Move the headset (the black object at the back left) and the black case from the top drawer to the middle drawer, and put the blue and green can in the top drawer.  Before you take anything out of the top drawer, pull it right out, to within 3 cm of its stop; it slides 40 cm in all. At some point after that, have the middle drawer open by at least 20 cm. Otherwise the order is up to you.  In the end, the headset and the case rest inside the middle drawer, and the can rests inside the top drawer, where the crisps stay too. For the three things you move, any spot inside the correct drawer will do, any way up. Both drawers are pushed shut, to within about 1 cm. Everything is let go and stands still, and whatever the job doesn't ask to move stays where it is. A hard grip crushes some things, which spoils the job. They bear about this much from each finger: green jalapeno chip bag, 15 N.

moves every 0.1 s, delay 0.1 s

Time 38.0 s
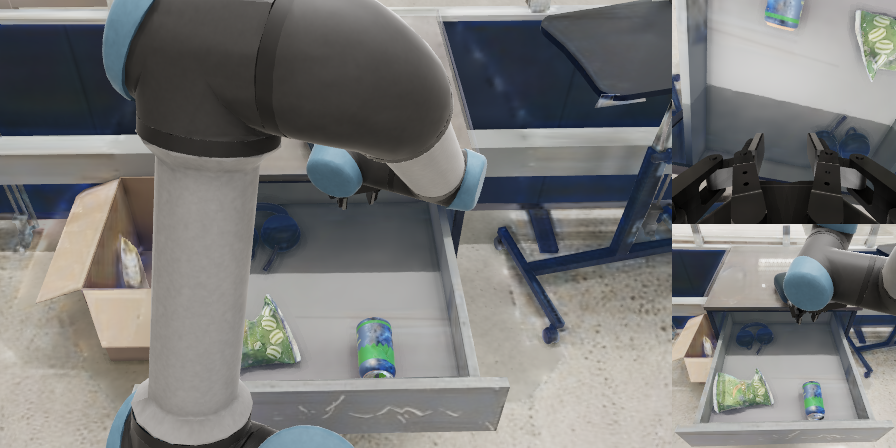C544 R503699470497597525401502483040

R430535502501528501500
R430535503501528501500
R430536502501529500500
R441536509501526501492
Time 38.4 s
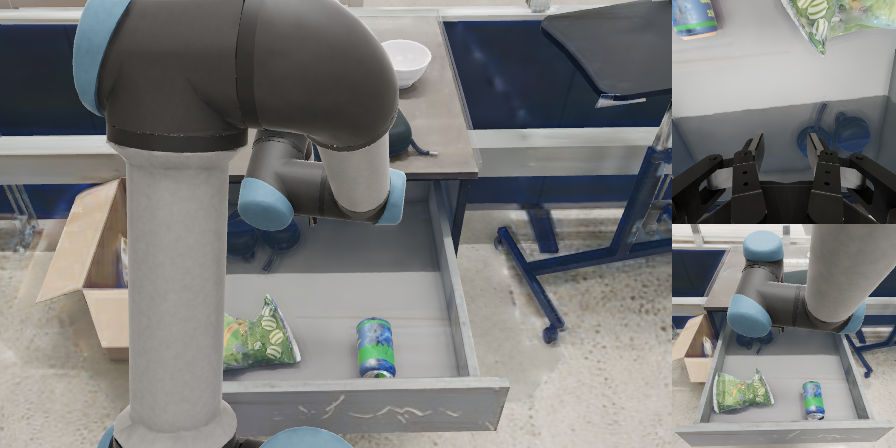C544 R478712471506596526402501519040

R452537514501523500492
R472542528500513500493
R484547537500506500500
R497546542
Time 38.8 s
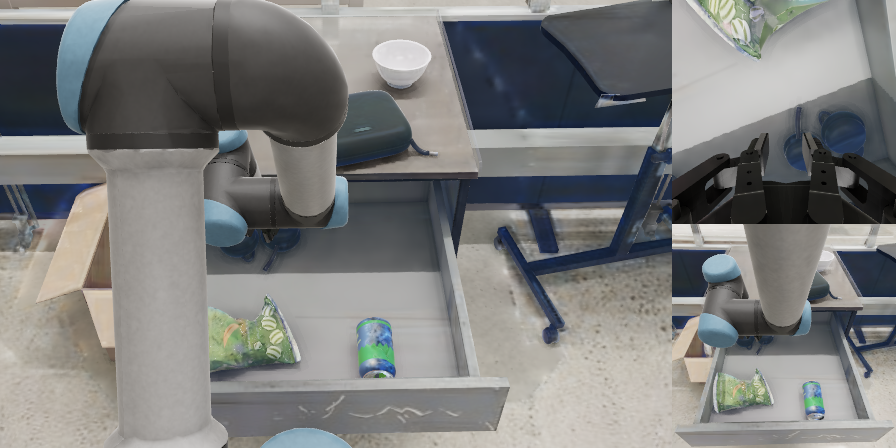C544 R465727480511596525408500538032

R500541538
R502529527
R501520519
R501508508
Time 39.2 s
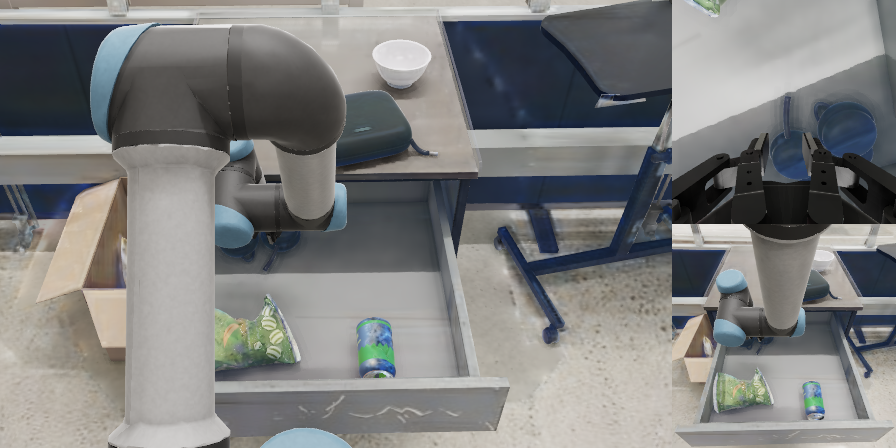C544 R465738491511596525408500539032

R500504504
hold
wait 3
R501507502500498500500
R502514504500496500500
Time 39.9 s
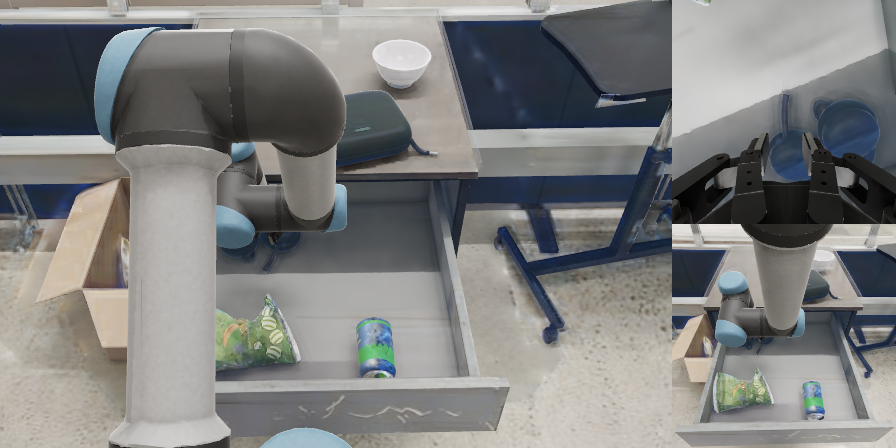C544 R465740492510596525408500538032

R505531509500494500500
R506542513500494500500
R506544513500496500500
R504537510
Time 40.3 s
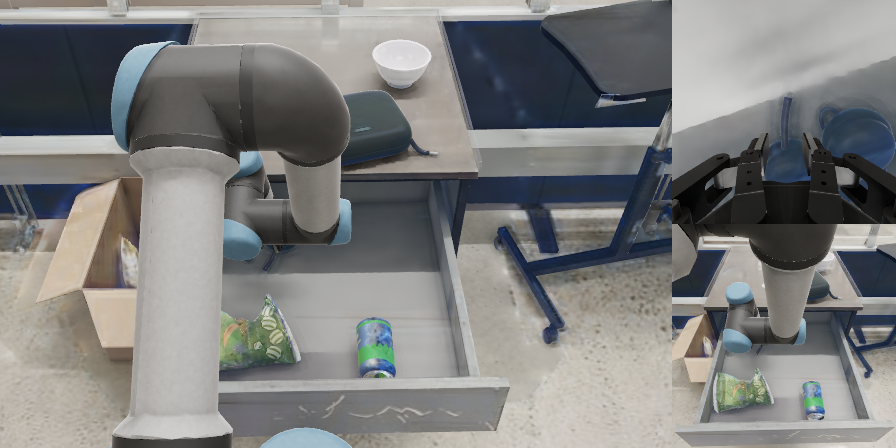C544 R467753496509596526405500532032

R503524506
R502516504
R501506502
R500503501
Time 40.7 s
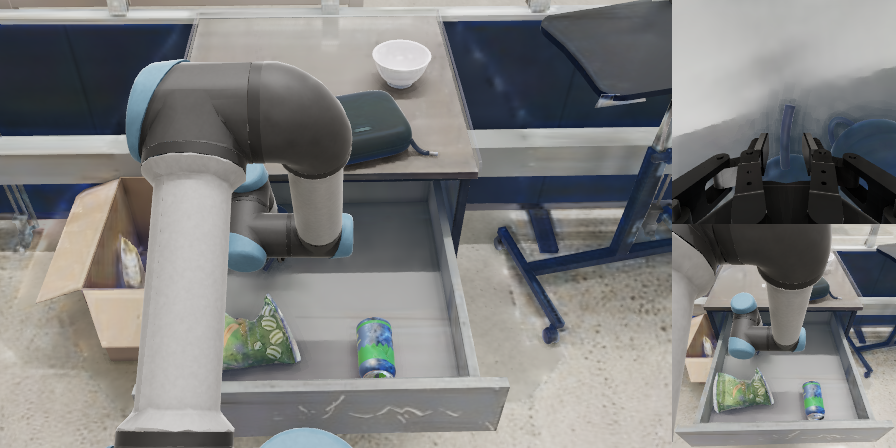C544 R468760497509596526405500531032

hold
hold
R501501500500500500468
R501501501500500500468
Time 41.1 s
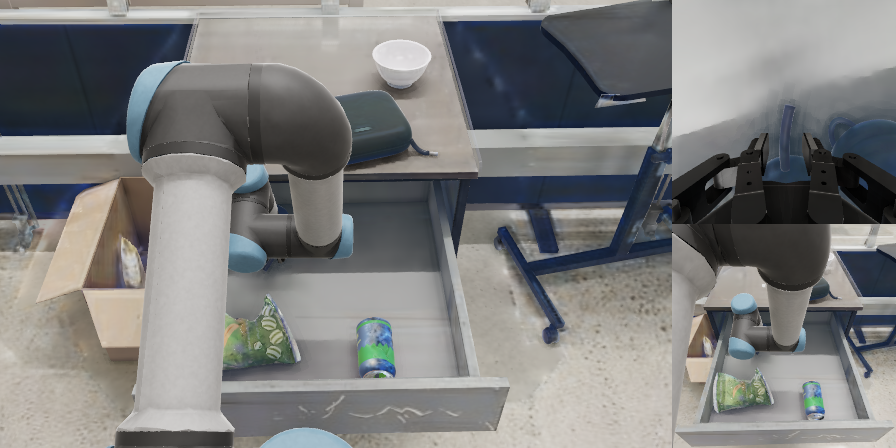C544 R468760497509596526405500531022

R500501501500500500470
R500501500500500500486
R500501499500500500491
R500501499500500500491
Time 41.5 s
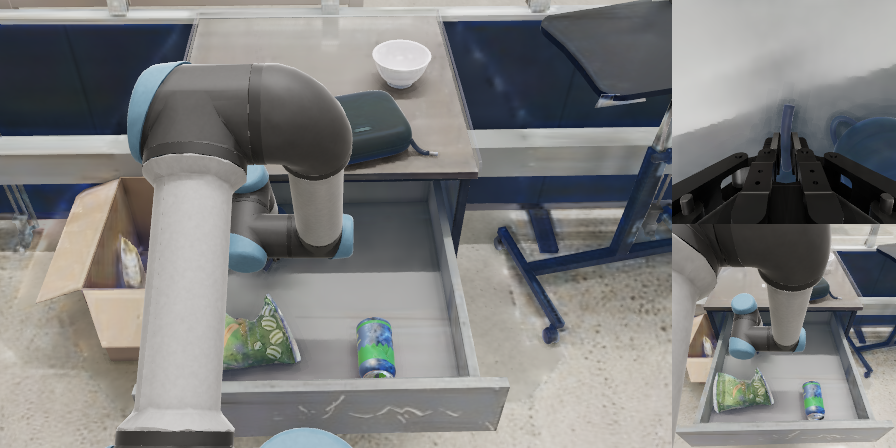C544 R468760498509596526405500531009

R500494499500500500491
R500487498
R500469496
R500454495
R500442488
